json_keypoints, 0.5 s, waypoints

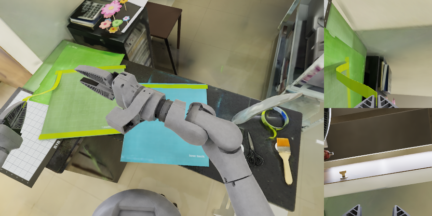R 584 44 310, 42 91 0, 16 -7 98, 35. L 569 336 157, 97 7 -21, 21 1 98, 1. Camera 289 -203 707, 45 6 -89, 4 -100 -5
{"right": {"points": [533.3, -65.0, 310.6, 579.3, 45.9, 283.1, 588.3, 41.8, 337.6]}, "left": {"points": [452.1, 326.8, 182.8, 571.3, 335.6, 167.5, 566.9, 335.4, 147.3]}}

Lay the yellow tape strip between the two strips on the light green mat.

{"right": {"points": [533.3, -65.0, 310.4, 579.2, 46.0, 282.1, 588.4, 41.8, 338.3]}, "left": {"points": [419.0, 325.2, 129.7, 533.6, 334.6, 93.9, 526.1, 334.0, 75.3]}}
